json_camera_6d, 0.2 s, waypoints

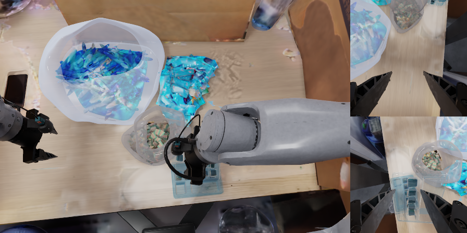R 31 122 680, -28 35 90, 9 -92 39, 54. L -348 81 715, 23 37 90, 19 89 -41, 70. Camera 848, 0 -41 -91
{"right": {"position": [0.031, 0.122, 0.680], "rotation": [-0.957, -0.190, -0.220, 0.093, -0.917, 0.387], "gripper": 0.054}, "left": {"position": [-0.348, 0.081, 0.715], "rotation": [0.954, -0.267, -0.136, 0.191, 0.892, -0.410], "gripper": 0.070}}

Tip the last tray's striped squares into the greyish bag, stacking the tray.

{"right": {"position": [0.039, 0.144, 0.693], "rotation": [-0.986, -0.095, -0.135, 0.035, -0.920, 0.391], "gripper": 0.048}, "left": {"position": [-0.348, 0.082, 0.715], "rotation": [0.956, -0.267, -0.125, 0.196, 0.892, -0.408], "gripper": 0.070}}
